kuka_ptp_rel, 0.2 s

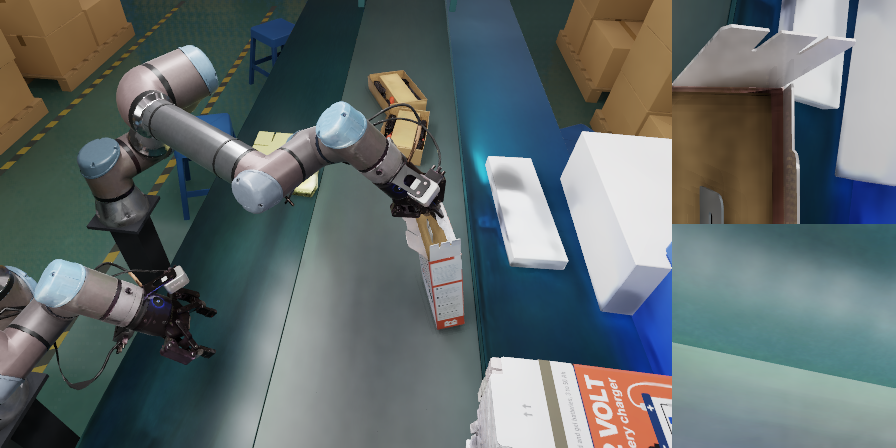R joints 82 -94 147 -185 -73 -17, 478 -155 161, 68 21 -71, -29 96 0, 88. L joints 60 -47 49 -126 -62 57, 906 82 333, 66 15 -73, 71 16 68, 3. Camera 789 -594 961, -10 70 -71, 99 14 0

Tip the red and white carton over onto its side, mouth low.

R: GRIP(87.3)
L: PTP_REL {A1 0.14, A2 0.20, A3 -0.14, A4 -0.47, A5 -0.44, A6 0.87}
L: GRIP(0.2)
